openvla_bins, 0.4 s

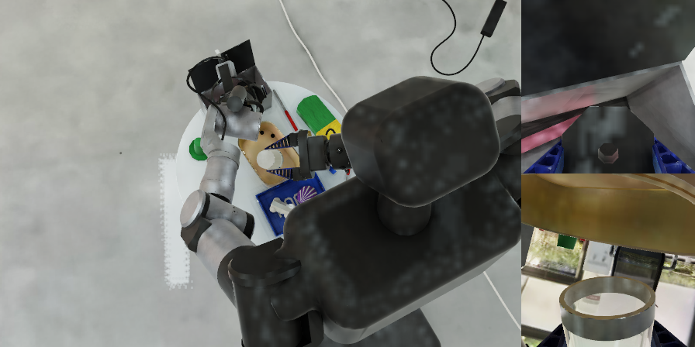R 23 -35 1326, -92 8 39, 8 100 -1, 54. L -41 -224 1426, 6 -43 90, 93 -30 -21, 60. Camera 1377, 0 -28 -96

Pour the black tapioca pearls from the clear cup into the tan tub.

128 128 128 128 128 128 33 128 128 128 128 128 128 47
